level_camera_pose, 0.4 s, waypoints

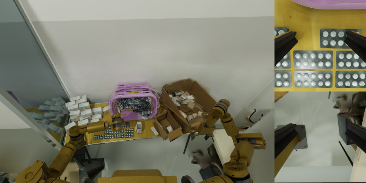R 454 1101 449, 0 100 -2, 100 0 0, 91. L -163 1227 630, -2 95 31, 100 0 6, 88. Camera 1234, -1 76 65, 100 1 0
R613775362500600498600500500091 L459807408498595531600500506088

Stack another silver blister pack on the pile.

L468806408499595531600499506091
